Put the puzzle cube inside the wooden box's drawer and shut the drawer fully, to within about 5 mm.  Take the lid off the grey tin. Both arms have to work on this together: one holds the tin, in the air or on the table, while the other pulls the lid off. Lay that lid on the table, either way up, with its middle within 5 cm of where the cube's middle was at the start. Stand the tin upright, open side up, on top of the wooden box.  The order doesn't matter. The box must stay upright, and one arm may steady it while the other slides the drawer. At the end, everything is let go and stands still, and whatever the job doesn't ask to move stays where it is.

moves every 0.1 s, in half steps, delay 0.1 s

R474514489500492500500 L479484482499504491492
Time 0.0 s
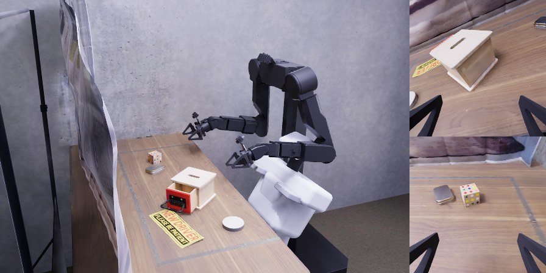C520 R469684744413536466464502593099e576683797 L524684645412535469479531593099e643676662

R446524478499484502500 L458468468497510480492
R408544471504476501500 L426426435489516479479
R391556467506472502500 L415414418486518474485
R389566466505472498500 L409416410484516469475
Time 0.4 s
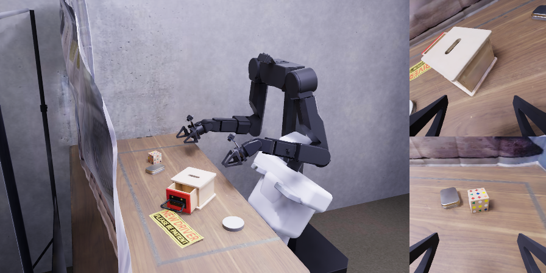C520 R458688737418533452450502587099e565681799 L516679639417551477493532594079e631675650

R395574468506472496500 L408434407487516465484
R415564477506480496495 L403462405488518462473
R431556490506486494495 L402488401488518457484
R467534498504494495500 L405524399489516454474
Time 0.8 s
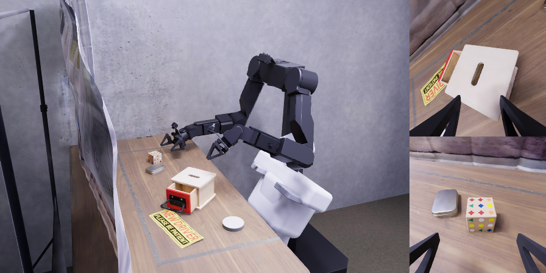C520 R440696729428532438434500576096e542675799 L497667624428568484516538591045e604663627

R487526508504500495500 L409546399489514454484
R497510509 L420568405494512453477
R497508508 L425572407495512456487
R497506508 L443564424495508462484
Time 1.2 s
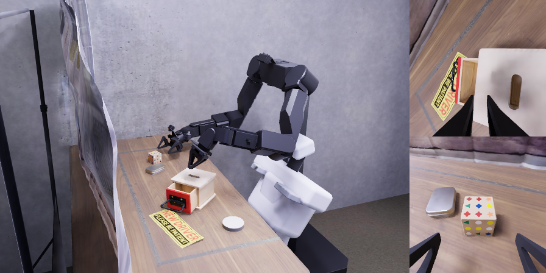C520 R438699728430534437433500574094e537673798 L479672607447584486538538584012e580645617

R497504508 L455554449499506468492
R497502508 L479538475501502481500
R499502504 L500522487500498489500
L509516499
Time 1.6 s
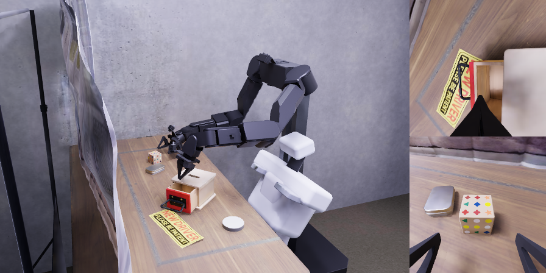C520 R437700729430534437433500574094e537673798 L470678598459590487547533582000e564631616

L510512497
L507510498
L507508498
L506508500
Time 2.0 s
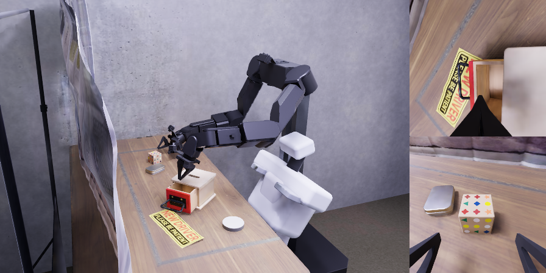C520 R437700729430534437433500574094e537673798 L470679598460591487547533582000e564631616

L504508499
L504506501
L504506499
hold
hold
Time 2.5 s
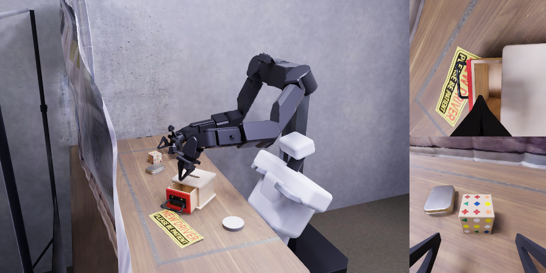C520 R437700729430534437433500574094e537673798 L470680598461591486548533582000e564631616

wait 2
R488510487 L505516493
R476520472500502500500 L510532489
R463528461 L511556487
R462522448 L510566484
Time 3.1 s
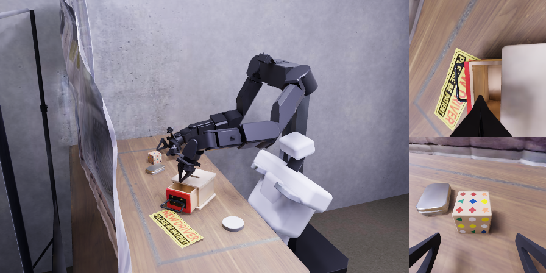C520 R434703728429534438434499575094e534672796 L470683598460590487548533581000e564631617

R466522447 L505562487
R471526457 L496554492
R485520476 L491528501
R497512484 L492504504
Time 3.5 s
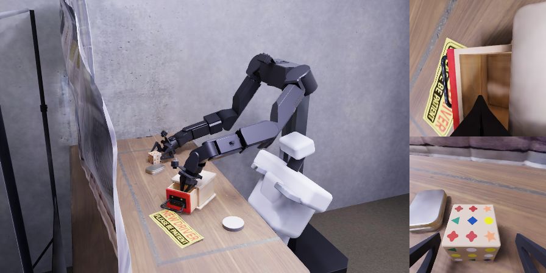C520 R427706721429534438434500575094e526668789 L472695594461591486547533582000e562631618

R504504489 L490498498502498501514
R504504489 L486498493502498501508
R505504487501500498460 L486502491501500498519
R505502487501500498460 L488504491501500498512
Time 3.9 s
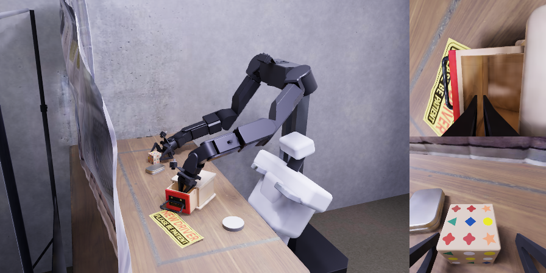C520 R427706721429535438434500576088e524667788 L471695593461591486547533582008e559628618

R505500487500498500462 L489504490501498498523
R502498494499500502482 L490506488499498497518
R499466502500500500489 L496508494499498497525
R500432500500500500490 L499506502501498498518
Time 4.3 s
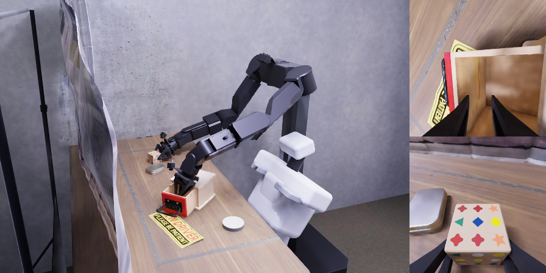C520 R427707720430536439434500575054e525668788 L468695590460591486547534582031e553622620

R498406499496500505490 L502508505503500499513
R494398498495500509490 L505512508
R491424501495500509490 L505512508
R492454504495500509490 L504512508
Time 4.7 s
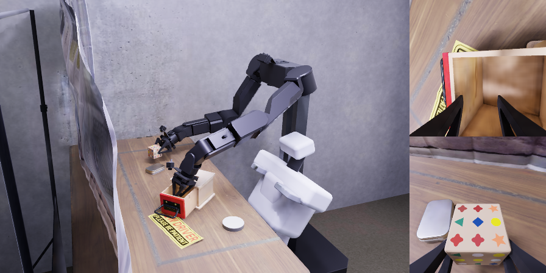C520 R428695718431538438433500575054e527669788 L468694589460590485546534582044e552621621

R495482509 L504512508
R494486511 L505512508
R494486511 L505512508
R494486511 L503512510
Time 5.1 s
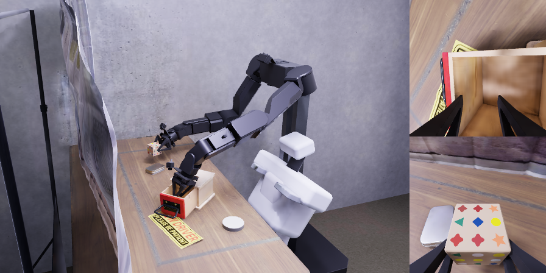C520 R428693718431536438433500575054e527669788 L468694589460590485546534582044e552620621

R495488509 L504512508
R498490506 L504512508
R499494502 L504512508
L504512508
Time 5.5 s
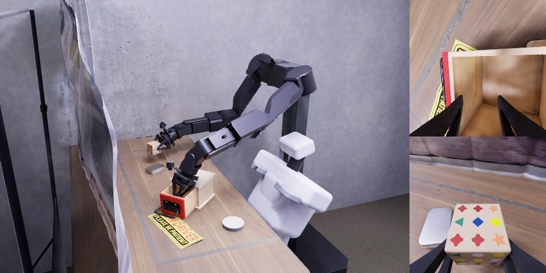C520 R427692719430535438434500575054e527669789 L468694589460591485546534582044e552620621

L504512508
L504512508
L504510508
L504512508
R522490476494496500490 L503512510501500498482
R543478452487490502490 L504512508501500498482
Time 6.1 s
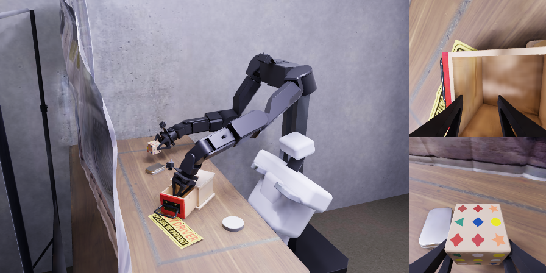C520 R427691719430534438434500575054e527669789 L468694589461591485547534582041e552621621

R571464417480482503490 L499480508502500501489
R588456392475478504490 L491438501
R596448377473476505490 L486410503502502511500
R596448382475476506490 L491392495504496512500
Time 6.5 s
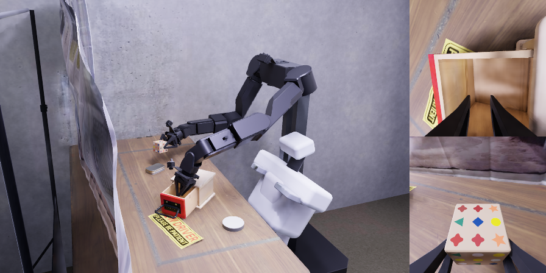C520 R439685707436525427427508567054e533673786 L470693593465593487548530583025e555625620

R595450385475476506490 L501414515515488523507
R595450385473476505490 L507440541527482531507
R595450385475476506490 L524466562536480535512
R597450386475476504490 L529462566544474537509
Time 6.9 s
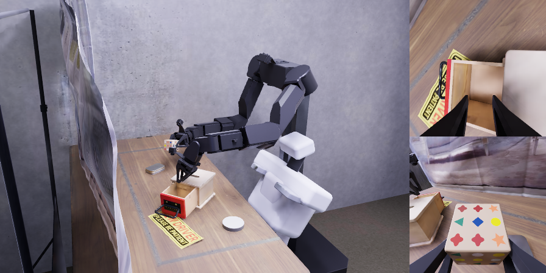C520 R456676687447509416417515554054e539676779 L471682600454589499536519591032e567636618

R595452390475478504490 L527446565543472541513
R595452392475478504490 L523442572542472543509
R580464410482480502490e500496466 L520444586544474544512
R562472429487484502490e489494479 L524450592544474542509
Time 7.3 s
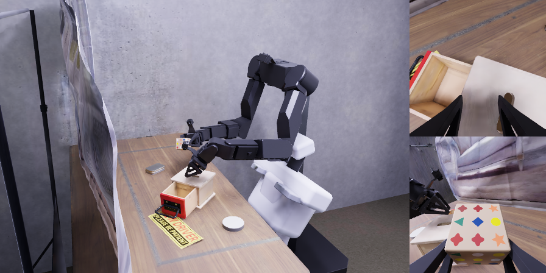C520 R472667668459493409410521539054e543678770 L477678613433573514512492599047e583657626

R536488460495490502490 L529448583545472540513
R511494483 L531446579545472540509
R500496489 L529444579544472542512
R502496490e481492506 L531446579544472542509
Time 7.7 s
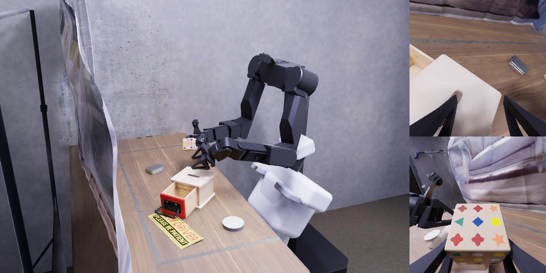C520 R479666662464489407408522533054e542677769 L483673630415548519498460592061e593674647

R500496489e478490509 L533450578548472539513
R503500491 L536452577548472539509
R499500496 L535452572546472538512
R501502496 L536458571545472535508
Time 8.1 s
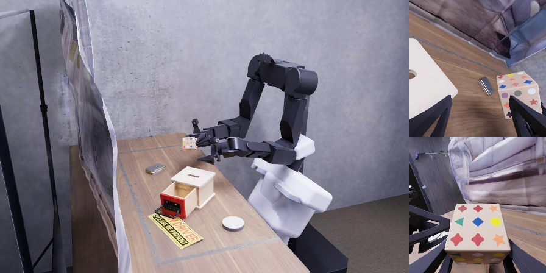C520 R479664662464488407408521533054e540676769 L488667647403519512496431572075e600683674

R501504498 L530464551535476527508e542504577
Re483492513 L524470539529482521505e543502535
Re483494511 L517478519505496510500
R500504500 L507480505
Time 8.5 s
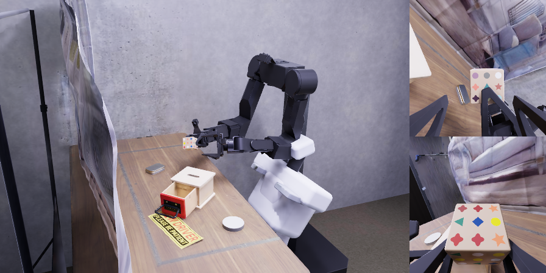C520 R479664661464488407408522533054e539676770 L493663657400501499498414552084e607684692

R495502502 L502482494
R497502501 L501482496
L502482494
L502482494
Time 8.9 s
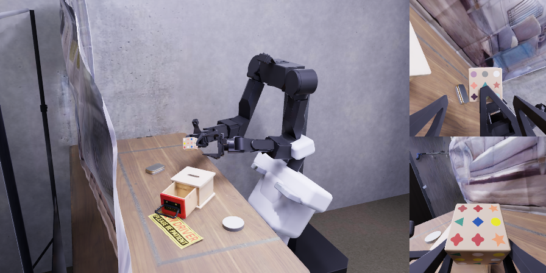C520 R479664661465488407408521532054e538675770 L493663658400501499499414552084e608684692

L499486496
L499490496
L499496497
L499496497
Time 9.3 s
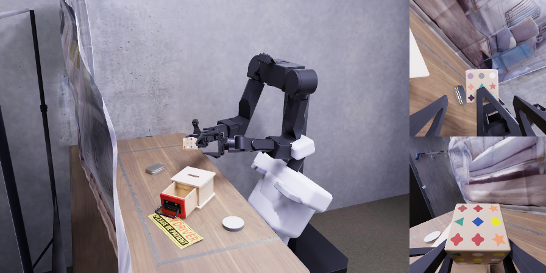C520 R479664661464488407408521533054e538675770 L494662657400500498500415552084e608684692

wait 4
L480496501503496499500
L461498503503494497500
L445496505503494499500e463498467
L438504512505496498500e463498457
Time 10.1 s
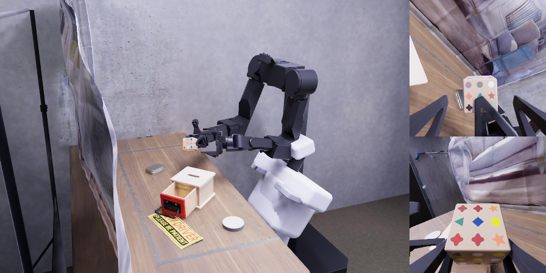C520 R479665661464489407408522533054e538675771 L489659656400499494498414552084e604684690

L447512512499504496500
Re486494510 L451512499
Re486494510 L471512498e484498469
L489514500e499500474
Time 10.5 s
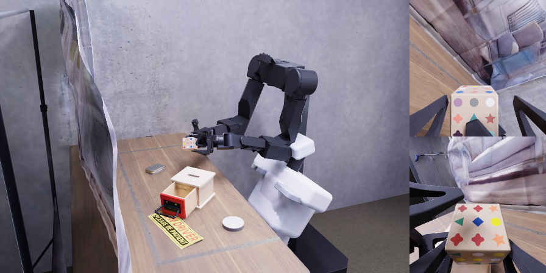C520 R479665661464488407408522533054e537675771 L480659657400499494497414550084e598684684

L501514503
L500512500
L500512500503498497460
L500512500503498497460
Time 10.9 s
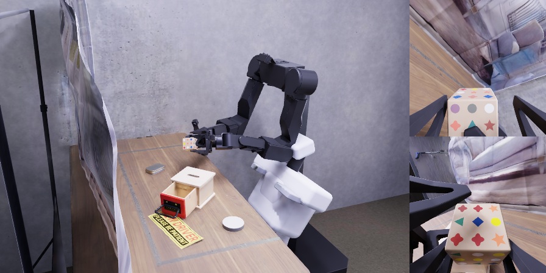C520 R479665661465489407408521533054e536675772 L479659657400500495497414551078e597684681

L502510501501500498472
L501502504500502500490
L501502504500500500490
L501500504500500500490
L501498504
L501500504
R500500500500500500532 L501500504
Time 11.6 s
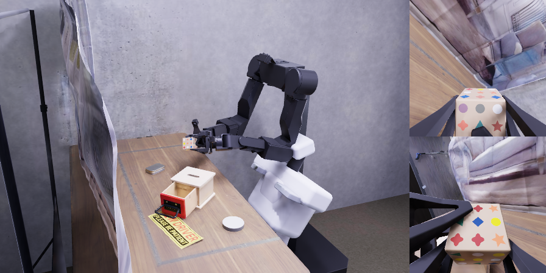C520 R479665661464488407408521533054e536675772 L479660656400501494496414550054e597684681

R500500500500500500532 L501500504
R503500499498500499523
R503500497498498499505
hold
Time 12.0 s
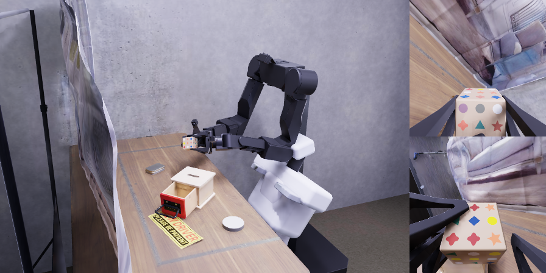C520 R478665662463489408408522534083e536675772 L479660656400501494496414550054e597684681

L499504502
L499504502
R512504530 L490492479
R525508560 L480480455499500496490
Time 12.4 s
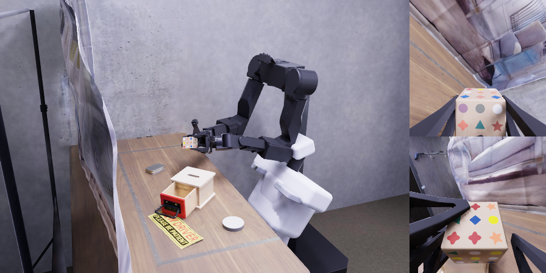C520 R478665662464488407408522533083e536675773 L479660657400501494496414550054e596683680

R539518563509496510493 L475484423497496480490e460484415
R541532551519494518493 L475484399493492468490e450476392
R539540499532488529480 L480492386485492454490
R542542456540482536485 L476494391487492448490
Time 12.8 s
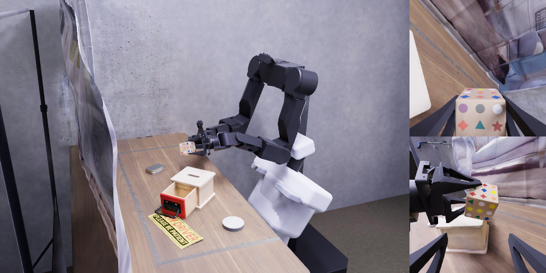C520 R484670671467494406406516532076e540677782 L476663647402519493481415549054e592681670

R543552428547476540474 L471494394489494447490
R535558421549476541483 L475502382488490445490
R541570417552478538472 L476508379489490443490
R546574415552478538483 L477512383490490441490
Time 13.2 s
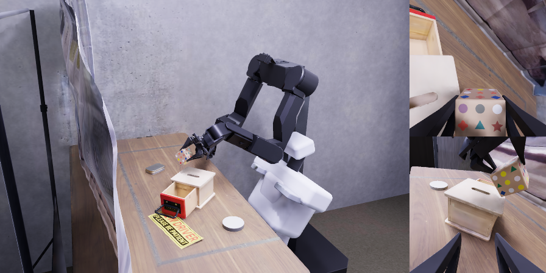C520 R494683659481522404404476514038e530671777 L472665627421559487444436552054e576668648

R530566417540480531482 L479514377488488438490
R510560421530486524492 L481516376489488436490
R483554436519496511495 L486518376491488437490
R474546448508500501500 L490520375492486440490
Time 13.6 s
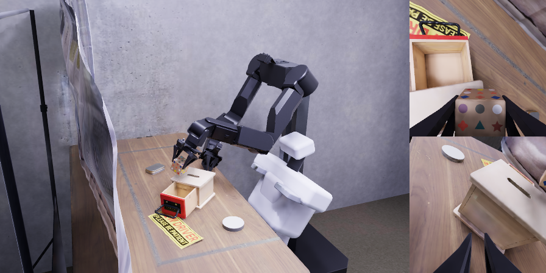C520 R500695643487542410411456493015e523665762 L467669609452586480421468553054e560647633

R475532476 L499518391493486449490
R484522496506504502500 L505520415497488456490
R494510504 L506514455501492475490
R497506501e492494499 L508506484502494488490
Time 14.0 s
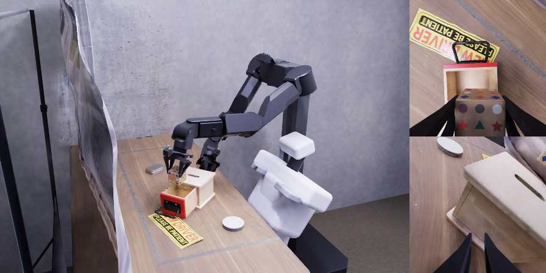C520 R497699638486544411411456492015e522662754 L465671592480594474413495550054e546626630

R496502501e491492501 L509502488
L506498489
R488500504 L502494490
R490502505 L502494490
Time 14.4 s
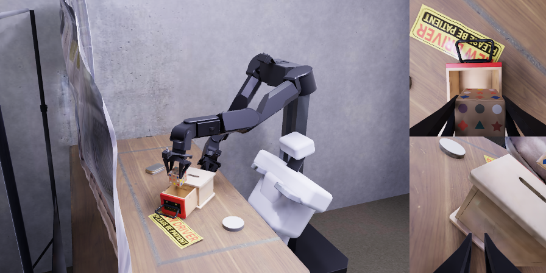C520 R498699637487544411411456491015e521661754 L466673591484595474413498549054e544622631

R492502504 L501494492
R495502502 L498488493
R497502503 L498488493
L498490493
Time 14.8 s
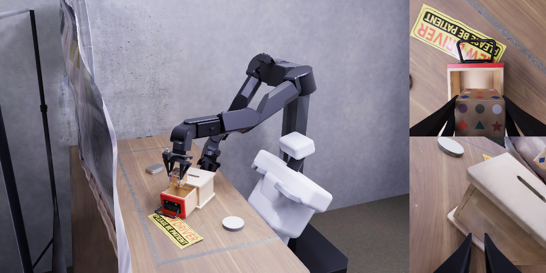C520 R497699637486544411411455492015e521661754 L466673591484595474412499548054e544622631

L499494496
hold
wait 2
R494494494501498498500 L498496493495498502490
R483490488501496498500 L495490483492496505490
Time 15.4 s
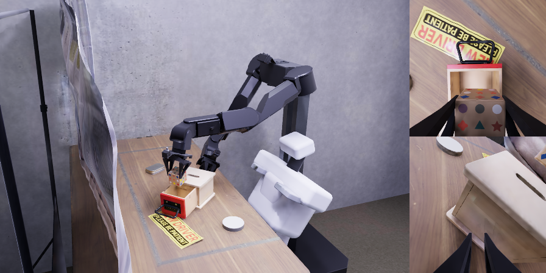C520 R497699638486544411411456492015e520660754 L465672590483595473412498548054e544622631

R474486484 L498502487492498504490
R478486485500496500500 L500514494
R499492485 L503540499499500502490
R507494488 L507566505503498503490
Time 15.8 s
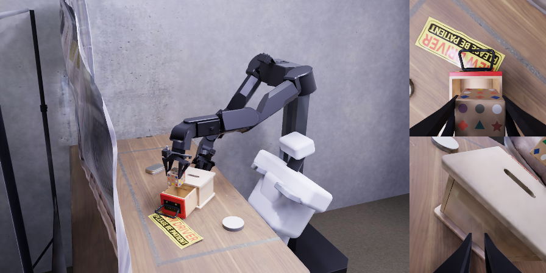C520 R491698638487545412411455490015e517657752 L464672587481592467412498548054e544622631

R510496489 L512582515511498504490
R512496490 L516596527516500502490
R512496490e494492494 L515594523515500505490
R512496490e491490495 L510586519516500510490
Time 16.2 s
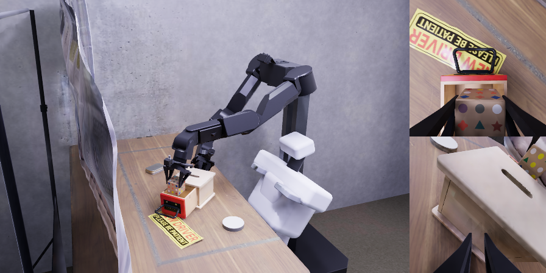C520 R491698637487545412411456490015e517656752 L465682587475592471412491547054e545625631

R506498494 L508574513516500514490
L512568507516498514490
L515550505511498506490
L520530499505496498490
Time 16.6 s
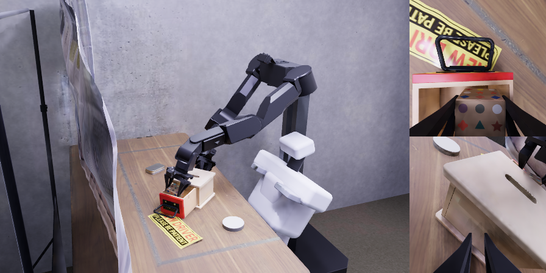C520 R492697636489545411411456489015e516655751 L463693591465591479415478547054e547630631

L512514496
L510512497
L511514498503500499514
L509512499503500499509
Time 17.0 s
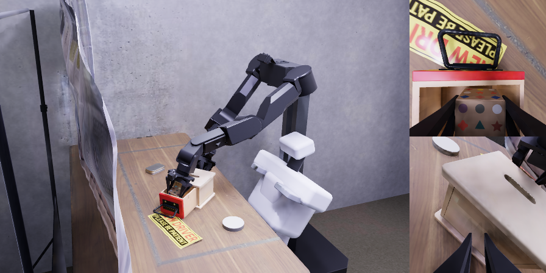C520 R492697636488545411411456489015e516655751 L464694591465592480414478546055e547631631

L510510497500498500507
L509510499
L504508499
hold
